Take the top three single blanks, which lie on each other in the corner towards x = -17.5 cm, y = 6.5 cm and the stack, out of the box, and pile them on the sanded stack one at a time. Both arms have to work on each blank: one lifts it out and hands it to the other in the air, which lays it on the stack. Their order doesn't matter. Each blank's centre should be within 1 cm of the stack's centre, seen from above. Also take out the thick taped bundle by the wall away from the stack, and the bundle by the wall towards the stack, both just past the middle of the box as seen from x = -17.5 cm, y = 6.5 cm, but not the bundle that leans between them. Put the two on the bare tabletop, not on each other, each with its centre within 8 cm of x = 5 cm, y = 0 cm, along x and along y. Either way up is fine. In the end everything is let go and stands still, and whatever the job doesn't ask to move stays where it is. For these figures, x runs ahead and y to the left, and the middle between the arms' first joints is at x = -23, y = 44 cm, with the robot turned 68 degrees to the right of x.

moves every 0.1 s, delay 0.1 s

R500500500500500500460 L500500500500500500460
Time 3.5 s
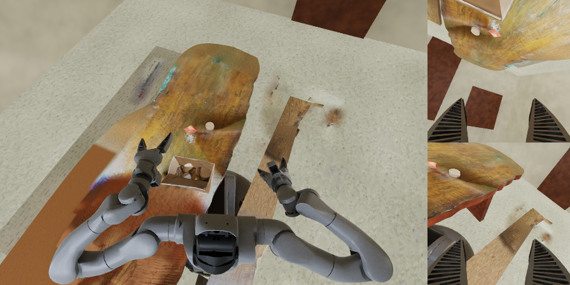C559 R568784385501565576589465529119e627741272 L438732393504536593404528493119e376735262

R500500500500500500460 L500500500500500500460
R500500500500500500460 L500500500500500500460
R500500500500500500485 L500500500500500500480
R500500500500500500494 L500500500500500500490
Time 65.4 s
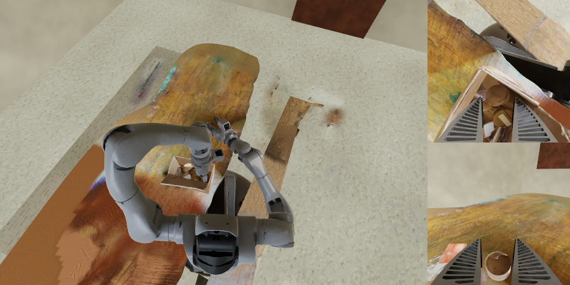C559 R493800463451536579585500553059e565799326 L485789373500600504529504404056e443649327

L502501502
L502501502
L502501502
L501500502
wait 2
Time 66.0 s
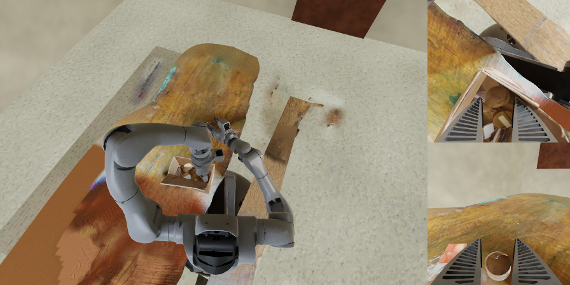C559 R493800463451536579585500553059e565799326 L485789373501600504529504404056e443649328

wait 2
L499502501
L499503501
L499504501
L499504501
L499504500
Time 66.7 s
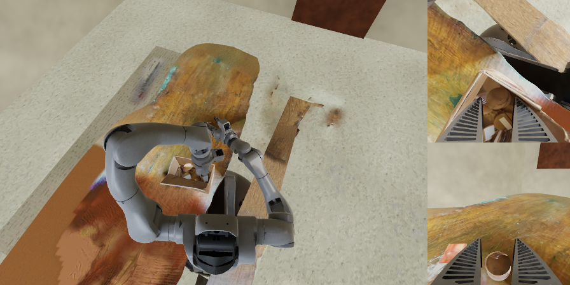C559 R493800463451536579585500553059e565799326 L486790374501600504529504404056e443649328

L499503500
L498504500
L498504500
L499504499
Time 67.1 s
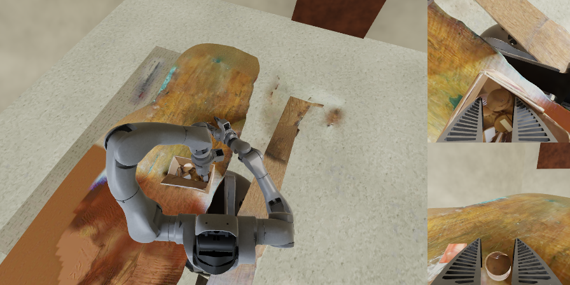C559 R493800463451536579585500553059e565799326 L486791374501600504529504404056e443650329

L499504499
L498504499
L498503498500500501495
L498501498500500501495
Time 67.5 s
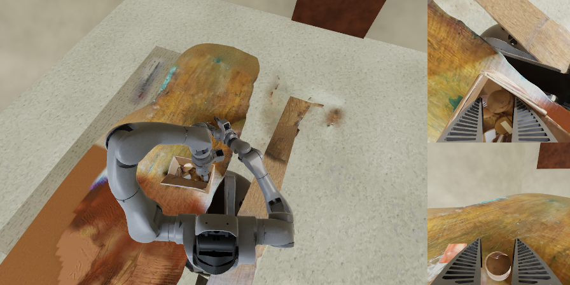C559 R493800463451536579585500553059e565799326 L486793375501600505529504404055e444650330

L499501498500500500495
L499500498500501500495
L499500498500500500495
L499500499500500500495
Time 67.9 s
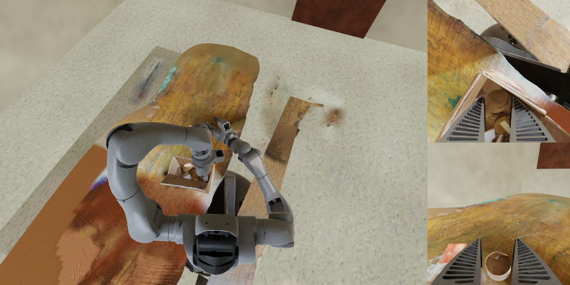C559 R493800463451536579585500553059e565799326 L486793374501600505529504404047e444650330

L499500500500500500495
L499500500500500500495
L499500500500500500509
hold
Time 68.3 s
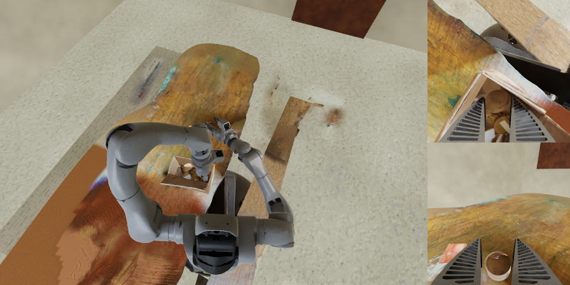C559 R493800463451536579585500553059e565799326 L486793374501600505529504404046e444650330

hold
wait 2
L498493501500501499500e494498496
L493475503501502497500e477494484
L486456504503503496500e458493470
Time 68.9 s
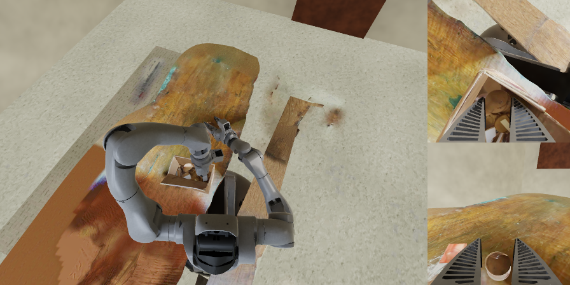C559 R493800463451536579585500553059e565799326 L485790375502600505528504404046e441649327

L481446503505503495500e448495461
L484449501505502494500e450500461
L491465500504501495500e465503472
L497484500502501498500e484502487
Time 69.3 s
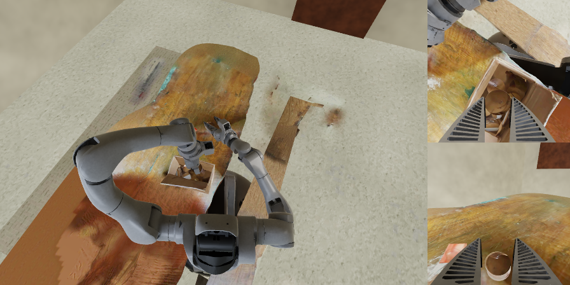C559 R493800463451536579585500553059e565799326 L478772376509599509525507403046e424648316

L499495499
hold
hold
hold
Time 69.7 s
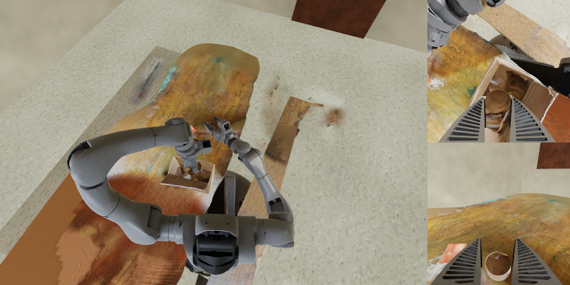C559 R493800463451536579585500553059e565799326 L477770376510599510524507403046e420649315

L507496517502497495500e493504506
L516491564506487483500e479514522
L507489620511473472500e464528539
L472497646512463470500e456540545
L436512634510461476500e459543539
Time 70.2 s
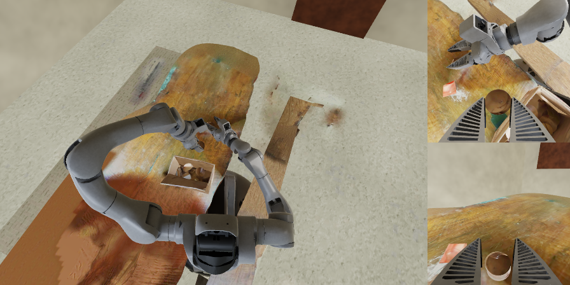C559 R493800463451536579585500553059e565799327 L479767409530592527550508414046e412655323

L437518587506471486500e472533525
L470511535502488494500e488516511
L494504508500497498500
L499502502
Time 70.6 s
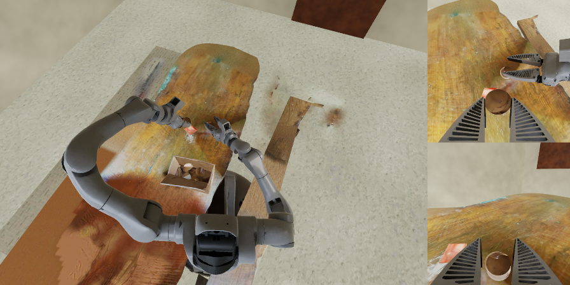C559 R493800463451536579585500553059e565799327 L463771439535583543575503434046e402666333

L498502501
L499501501
L499501501
hold
